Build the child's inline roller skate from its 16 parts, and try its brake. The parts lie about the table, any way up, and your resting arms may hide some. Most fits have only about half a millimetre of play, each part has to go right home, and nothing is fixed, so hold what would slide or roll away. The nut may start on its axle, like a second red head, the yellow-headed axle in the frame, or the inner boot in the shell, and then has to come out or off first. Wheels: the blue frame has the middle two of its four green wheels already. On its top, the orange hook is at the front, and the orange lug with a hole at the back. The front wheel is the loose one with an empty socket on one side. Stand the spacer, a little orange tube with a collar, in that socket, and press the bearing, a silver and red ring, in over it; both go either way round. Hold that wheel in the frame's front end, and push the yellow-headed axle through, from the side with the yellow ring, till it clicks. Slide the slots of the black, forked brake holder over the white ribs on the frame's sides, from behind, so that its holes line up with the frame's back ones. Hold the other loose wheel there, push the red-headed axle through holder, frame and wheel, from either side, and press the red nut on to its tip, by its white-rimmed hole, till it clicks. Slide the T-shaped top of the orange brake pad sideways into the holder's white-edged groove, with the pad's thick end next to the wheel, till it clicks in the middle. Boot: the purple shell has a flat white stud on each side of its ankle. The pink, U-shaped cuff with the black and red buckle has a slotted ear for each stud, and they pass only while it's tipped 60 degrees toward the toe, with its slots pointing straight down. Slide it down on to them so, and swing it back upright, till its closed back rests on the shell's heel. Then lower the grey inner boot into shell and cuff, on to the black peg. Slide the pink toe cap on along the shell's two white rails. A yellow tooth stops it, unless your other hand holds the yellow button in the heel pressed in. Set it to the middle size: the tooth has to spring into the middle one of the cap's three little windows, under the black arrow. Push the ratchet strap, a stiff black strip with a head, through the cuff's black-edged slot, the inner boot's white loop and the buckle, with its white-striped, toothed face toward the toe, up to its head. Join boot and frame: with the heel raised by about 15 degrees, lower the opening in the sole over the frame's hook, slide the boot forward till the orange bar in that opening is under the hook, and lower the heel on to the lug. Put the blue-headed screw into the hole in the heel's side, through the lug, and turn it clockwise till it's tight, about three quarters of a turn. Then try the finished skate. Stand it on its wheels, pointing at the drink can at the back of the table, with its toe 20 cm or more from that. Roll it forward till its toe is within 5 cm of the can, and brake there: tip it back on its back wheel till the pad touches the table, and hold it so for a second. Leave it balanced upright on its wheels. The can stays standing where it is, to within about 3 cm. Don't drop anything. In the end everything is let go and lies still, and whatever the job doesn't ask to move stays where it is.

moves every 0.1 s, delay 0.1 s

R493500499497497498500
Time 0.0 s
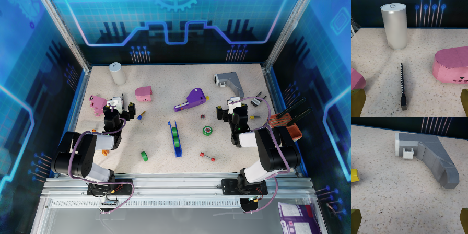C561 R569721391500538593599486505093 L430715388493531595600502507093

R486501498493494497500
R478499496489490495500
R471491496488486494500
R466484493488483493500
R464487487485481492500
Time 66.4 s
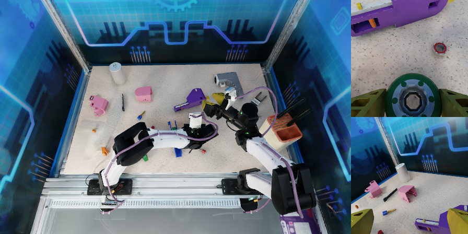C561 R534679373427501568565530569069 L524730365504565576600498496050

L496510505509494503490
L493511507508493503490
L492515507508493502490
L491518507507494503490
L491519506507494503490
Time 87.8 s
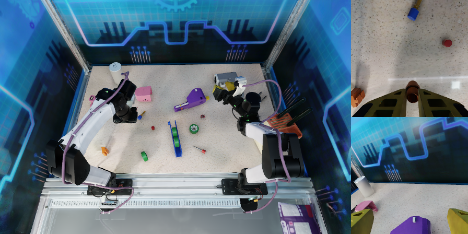C561 R551685397448502585582530549070 L450703357501598518600500496011

R502498502 L529503501496507502490
L529505501496507502490
L531507501496508503490
L540507502496511503490
L531508501497509502490
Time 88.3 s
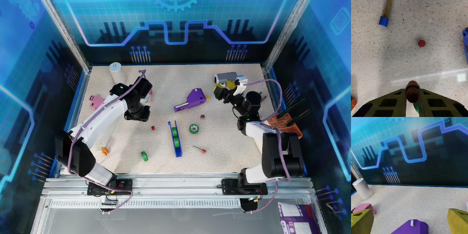C561 R552684398449501586582530548070 L464701359503598517598500480011

L530510501497508502490
L532513502497510502490
L541514504497513502490
L533514502497511503490
L532516502497511502490
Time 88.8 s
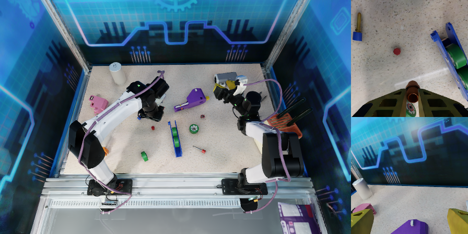C561 R552684398449501586582530548070 L479702360505599516594501466011

L535517503498511502490
L543520503498514502490
L534519502497511502490
L533521503497511502490
L535522504498512501490
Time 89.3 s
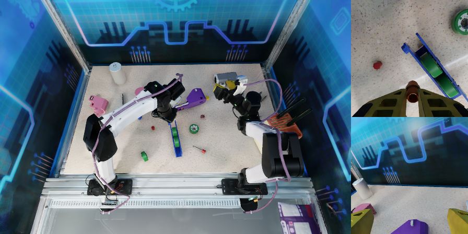C561 R552684398449501586582530548070 L492705360506599514588502452011

L543526504498514501490
L534525500497512501490
L535527501498512501490
L536527503498512500490
L544530504498513500490
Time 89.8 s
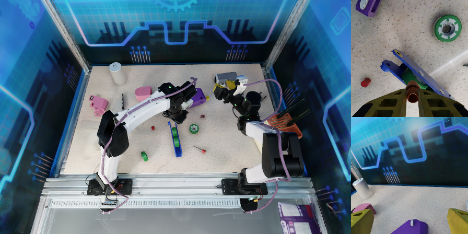C561 R552684398449501586582530548070 L503710362506599513580503440011

L546536502497515500490
L543537501497514500490
L536535501497512500490
L526527501498508499490
L521526500498506499490
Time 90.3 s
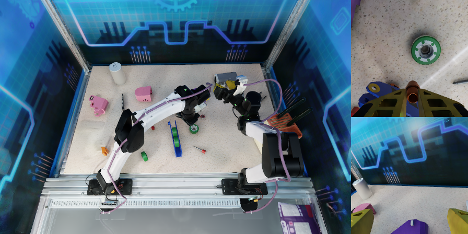C561 R552684398449501586582530548070 L517718364507599512570504428011

L519526499498506499490
L520528501498505499490
L519529500498505499490
L515525499497504499490
L513523499498503498490
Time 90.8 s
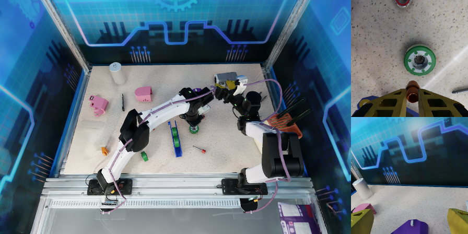C561 R552684398449501586582530548070 L520722364507599511566504425011

L512523499498502498490
L512526499498502498490
L510529498497502500490
L508532496496502500490
L507533495496501501490
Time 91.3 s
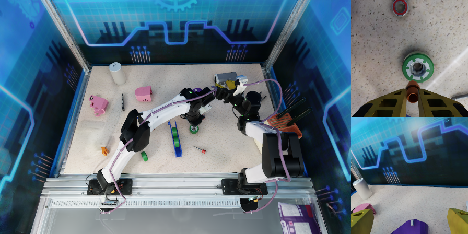C561 R552684398449501586582530548070 L522723365509599513565504424011

L506530495496501501490
L505528495496501501490
L504527494496501502490
L504527494496501502490
L504527494496501502490
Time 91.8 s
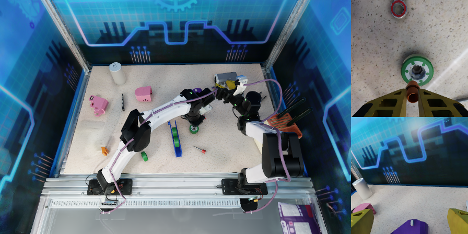C561 R552684398449501586582530548070 L523724365510599513564503424011

L502524495496501502490
L501515497497500501490
L502504499
L502498500
L501497501
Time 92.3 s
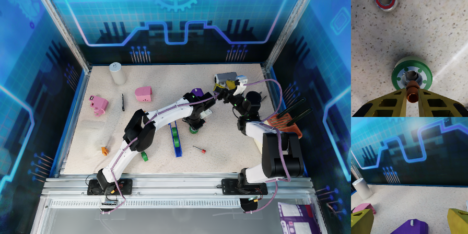C561 R552684398449501586582530548070 L524731364508599509564502423011

L500498500
L500498500
L500498500
L500498500
L499498500
L499498500
L500498500
L500498500
L499501501
L499503502
L499506502
L499508501
L499507501
L499506501
L500504502
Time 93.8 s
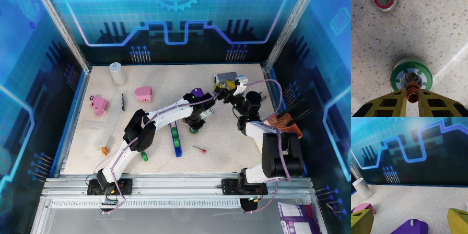C561 R552684398449501586582530548070 L524732364508599509564502423011

L499504502
L499504501
L499504501
L499503501
L499502501
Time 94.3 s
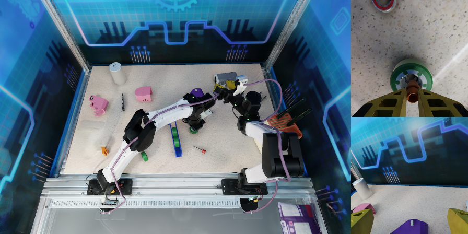C561 R552684398449501586582530548070 L524732364509599509564502423011

L499502501
L499502500
L499502500
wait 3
L499502500
L499504501
L499505501
L500505501501500499490
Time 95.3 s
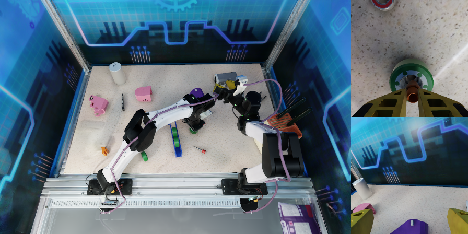C561 R552684398449501586582530548070 L524734364508599509564502423011

L500505501
L500504501
L502500503
L502500502
L501500502
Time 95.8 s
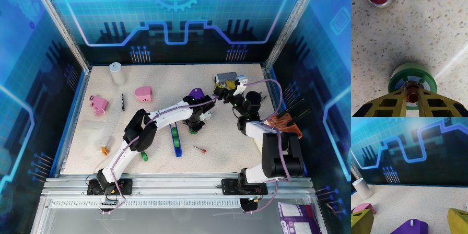C561 R552684398449501586582530548070 L524736363508599509564502423011

L500501502
L500501501
L500502502
hold
hold
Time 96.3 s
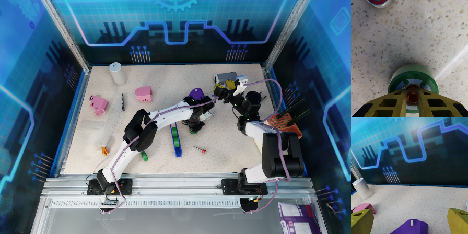C561 R552684398449501586582530548070 L524737364509599509564502423011

hold
hold
L500500501500500500509
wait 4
L500500501500501500514
hold
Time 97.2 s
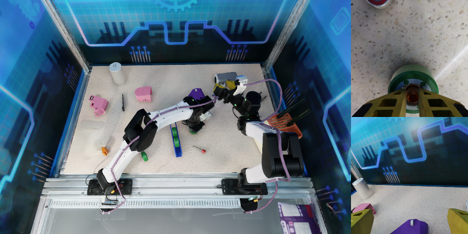C561 R552684398449501586582530548070 L524737364509599510564501423013

L498501500500501501496
L497503499499500502488
L497503499499500502493
L497501499
L498501500
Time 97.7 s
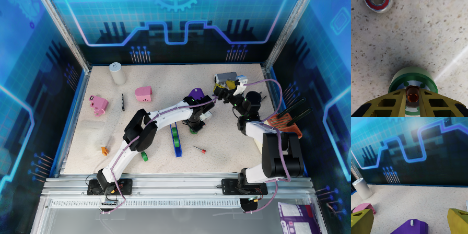C561 R552684398449501586582530548070 L525737364510599510563501423012

hold
hold
hold
hold
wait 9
L499492499500500500518
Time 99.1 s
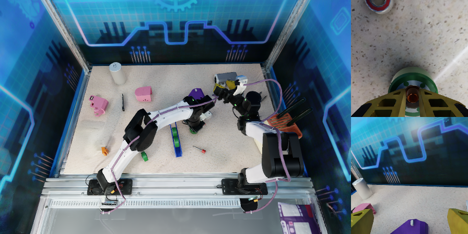C561 R552684398449501586582530548070 L525737364510599510563501423012

L499484499500500500518
L499476499500500500510
L500468499
L502460500
L501460500
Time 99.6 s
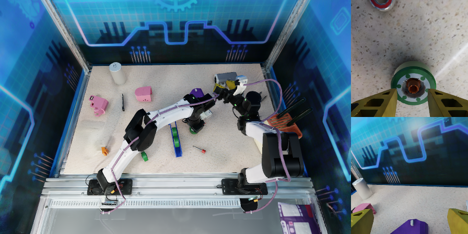C561 R552684398449501586582530548070 L524733364508599508563501423030

L499469499
L499478498
L498485498
L500485499
L502485500502500497500
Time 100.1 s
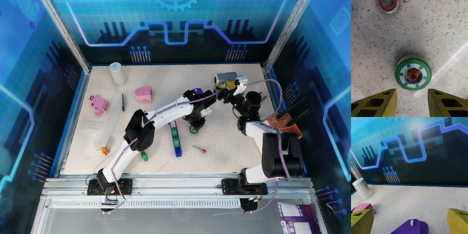C561 R552684398449501586582530548070 L524728364507599508563501423030

L502485501502500497500
L502485501502500497500
L502486501502500497500
L502486501502500497500
L503486501502500497500
L503487501502500497500
L502489501502500498500
L501493501
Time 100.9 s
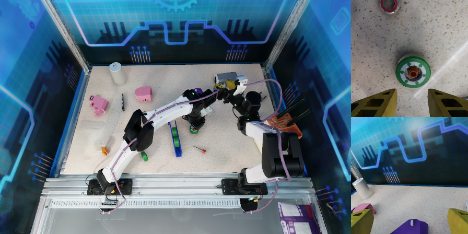C561 R552684398449501586582530548070 L524726364509599509563501423030

L501498501
hold
L500502500
L500503499
L500503499
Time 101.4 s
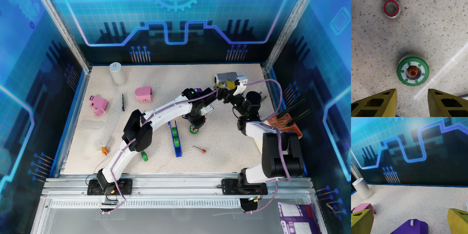C561 R552684398449501586582530548070 L524724364510599510563501423030

L500503500
L500503500
L500503500
L500503500
L500503500
L488494499
L476484499
L477485499
R498504499497500497500 L470478501
R497508497495499495500 L467477501
R496509497494499494500 L464481498
R494509495492498492500 L462478498
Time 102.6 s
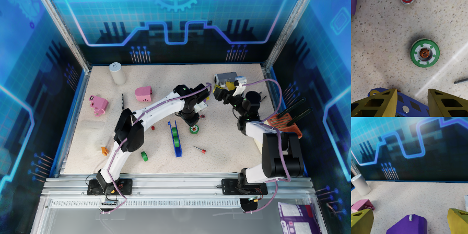C561 R552687398449506586583530547070 L515717364510599511564502423030

R492508493490497490500 L461478497
R492503495492497490500 L467484495
R489507494490496488500 L470485495
R487514492487496486500 L472488494498502501500
R487520490483496483500 L479494493497502501500
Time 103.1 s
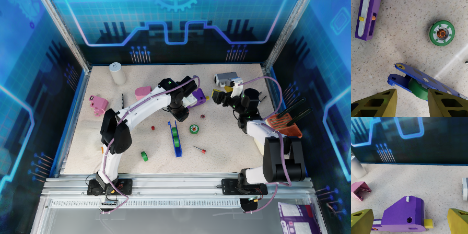C561 R550693396448524582585527546070 L504707365510599513565503424030

R487522489482496482500 L485498493497502501500
R489523488481497481500 L493501494497502500500
R490526487480497481500 L495504494497502500500
R491530486479497480500 L496504494497501500500
R491534486478497480500 L496504494
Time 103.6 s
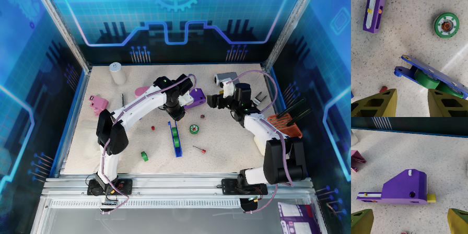C561 R545701393451550571587519547070 L500705365509599512564503423030

R492538486476497480500 L497502495
R493539484476497479500 L498500497
R494536484477497479500 L499498499
R494534483477496479500
R495532483478497480500
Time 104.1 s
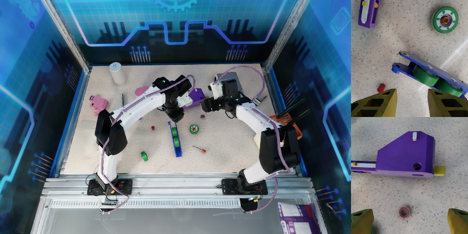C561 R540713389462576552587511548070 L499706364510599510563502423030

R497529483480497482500
R499524484484498485500
R500519485486498487500
R500515488488499489500
R499512490489498490500
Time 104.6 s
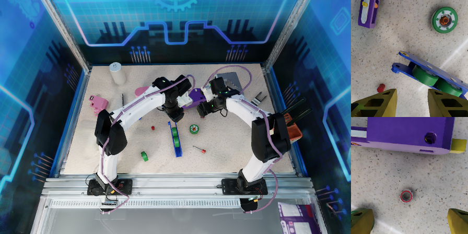C561 R538722385475590535587505550070 L499706364510599510563501423030

R499511490490499491500
R498511490491499491500
R498511489491498491500
R498511490491499492500
R500508492493499494500
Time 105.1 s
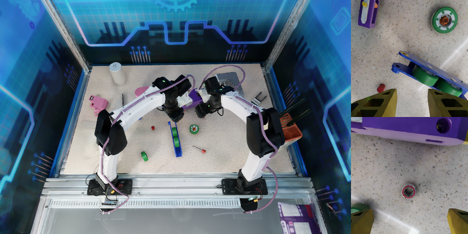C561 R537725384482595527586502551070 L499706364510599510563501423030

R501505493494500495500
R501503493496500496500
R501502495496500496500
R500503495496500497500
R500503495496500497500
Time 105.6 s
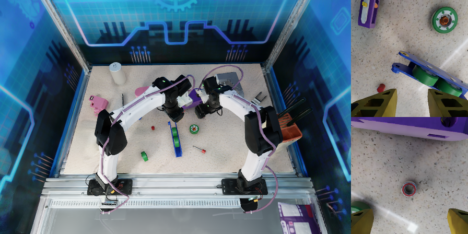C561 R537726383484596524586501551070 L499706364510599510563501423030

R500503495497500498500
R500502495
R501501497
hold
hold
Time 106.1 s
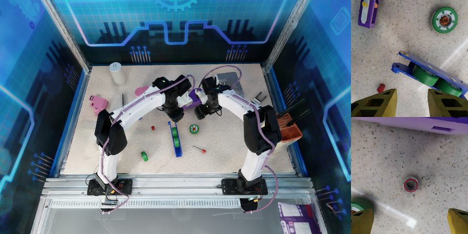C561 R537727381486597521585501552070 L499706364510599510563501423030

hold
hold
R499511503500501500471
R498520505500501500471
R498521505501500500483
R497522506
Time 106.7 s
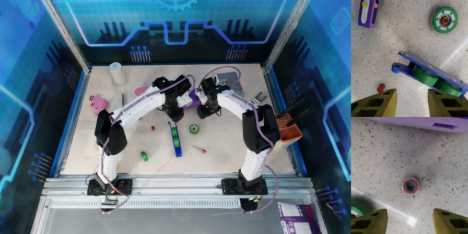C561 R537730382487597520586501551042 L499706364510599510563501423030

R498521505
R498523504
R498522502
R499519501
R499516501
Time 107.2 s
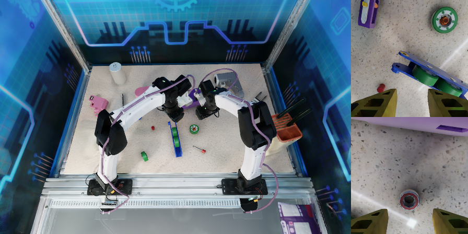C561 R536736384487597521586501551042 L499706364510599510563501423030

R499516501
R499517500
R499517499
R500515499
R500512498
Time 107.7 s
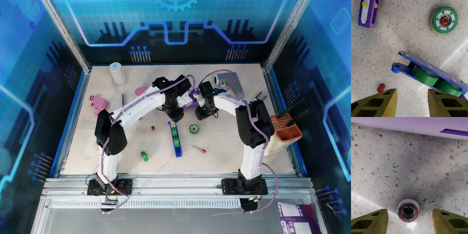C561 R536739385486597521586501551041 L499706364510599510563501423030

R500510498
R501509497
R501509496
R501509496
R501509496
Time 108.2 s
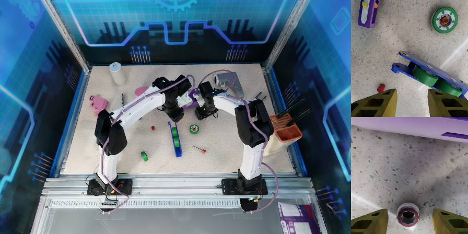C561 R535740386486597522586501551041 L499706364510599510563501423030

R501507496
R500504499
hold
hold
hold
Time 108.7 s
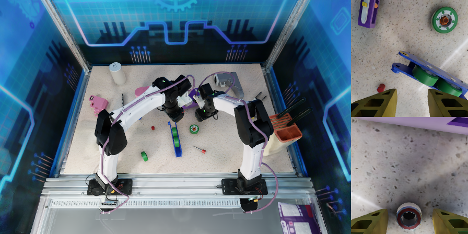C561 R536742385486597522586501552041 L499706364510599510563501423030

hold
hold
R500500499500501500469
R500500500500501500469
R501492500500500500483
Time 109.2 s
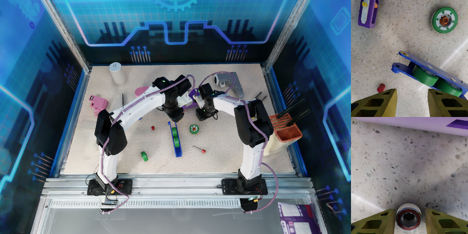C561 R536742385486597522586500552025 L499706364510599510563501423030

R501484500500500500489
R500477500500500500489
R500470500500500500489
R499470502
R499472504
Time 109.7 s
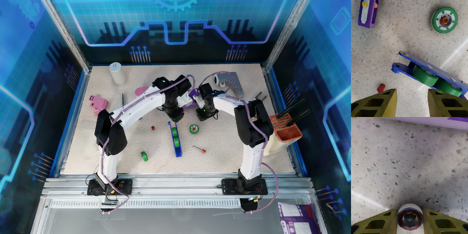C561 R536741384487597519586501552023 L499706364510599510563501423030

R499475504503500501490
R498475505504500502490
R498475506504500502490
R497475507505500502490
R497477507505500502490
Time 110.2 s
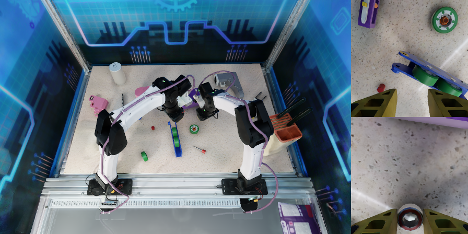C561 R536739384488597519586501552023 L499706364510599510563501423030

R498485505503500501490
R500494501
R501502499
R501504498
R500503499
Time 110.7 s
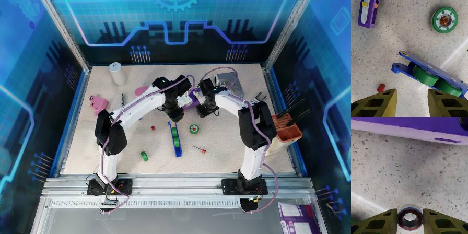C561 R536734385486597522586500552023 L499706364510599510563501423030

R500503500
R500503500
R500503500
R500503500
R500503500
R500503500
R500503500
R500502500 L493499507500497500500
R500501500 L485496513500495500500
R494498491 L477495520500492500500
R488495481501499501490 L474493522500491500500
R481491470 L478492519500492500500
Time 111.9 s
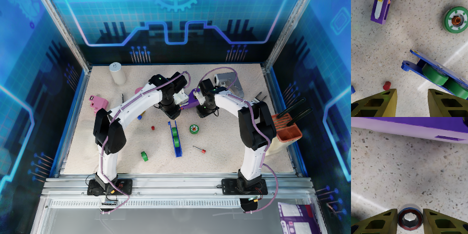C561 R535734384487597522585500552023 L494706368509599510568501427030

R480487463502500502490 L483491516501494499500
R485485473503501503490 L490493510501496499500
R488487477504502503490 L495496505
R491491480503503502490 L499496502
R491493479502503502490 L501496501
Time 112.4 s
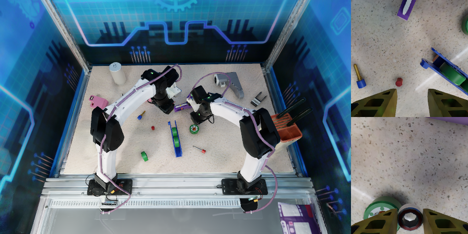C561 R527731373485596522583500555023 L488704373508599511573501432030

R492492485503502502490 L501496501
R495495488503503502490 L501496501
R497498490503503502490 L501496501
R497500490502502502490 L501496501
R498498494502502502490 L500498500
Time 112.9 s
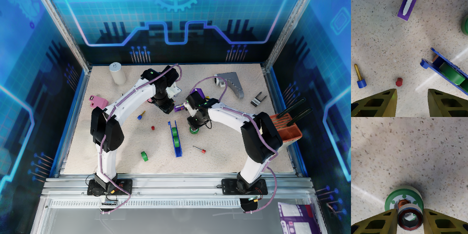C561 R523730366485596522583500555023 L488704373509599511573501432030

R499499498503502502490
R500501499503502502490
R500504499503502502490
R500505499503501502490
R500502500503501502490
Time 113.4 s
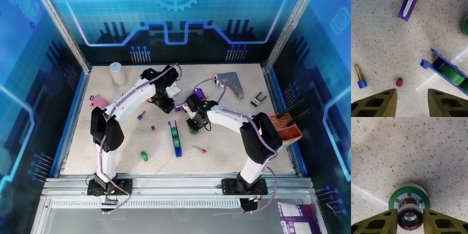C561 R523732365485596522583500555023 L488703373509599512573501432030

R500500500503501502490
R500499501503501502490
R500499500502501502490
hold
hold
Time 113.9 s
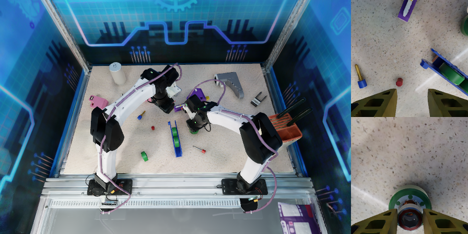C561 R522733365484596523583500555023 L488703373509599512573501432030

R501498499
R500497500
R499496501
R500498501
hold
